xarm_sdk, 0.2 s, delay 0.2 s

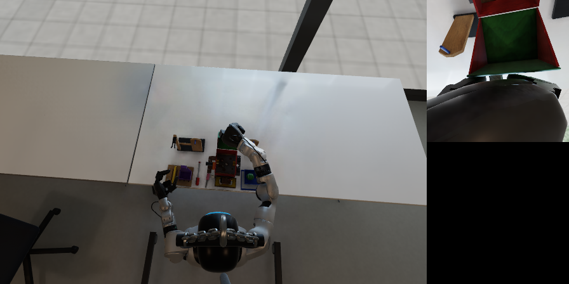R 460 -67 244, 51 -16 -84, 25 97 -3, 28, tips -30 63 134, -28 95 126, -56 39 53. L 289 214 126, 75 -61 25, 61 79 7, 39, tips 30 59 129, 32 105 126, 58 42 50. Camera 26 15 1137, 40 1 -92, 3 -100 0
right.set_servo_cartesian([460.0, -67.2, 244.2, -178.2, 32.4, 166.4])
right.set_gripper_position(249)
right.move_thumb(-29.7, 62.8, 134.5)
right.move_index(-28.3, 94.8, 125.7)
right.move_middle(-56.1, 38.5, 53.0)
left.set_servo_cartesian([289.4, 213.8, 126.1, 16.0, 74.9, -22.5])
left.set_gripper_position(341)
left.move_thumb(29.8, 58.6, 128.8)
left.move_index(31.7, 104.9, 125.9)
left.move_middle(58.3, 42.5, 50.4)

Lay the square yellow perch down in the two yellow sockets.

right.set_servo_cartesian([456.0, -64.6, 253.6, -178.8, 32.3, 166.8])
right.set_gripper_position(326)
right.move_index(-28.4, 95.1, 125.8)
left.set_servo_cartesian([298.7, 247.0, 68.1, -147.3, 73.4, -163.1])
left.set_gripper_position(203)
left.move_thumb(29.0, 65.3, 127.8)
left.move_index(30.2, 99.3, 124.7)
